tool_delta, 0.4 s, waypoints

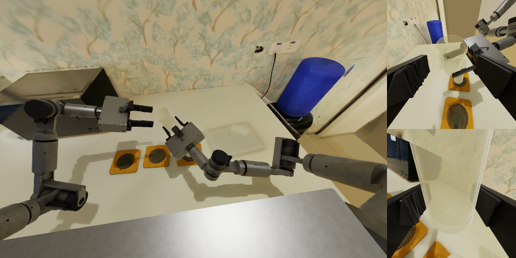R -108 449 422, -56 8 83, 76 -35 55, 62. L -187 373 398, 91 34 22, 21 8 -97, 72. Base. Head -8 49. Camera 683, -1 75 66, 100 1 0

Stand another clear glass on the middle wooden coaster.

R500500500500500500487 L505498558500501501501 B500500500 E500500
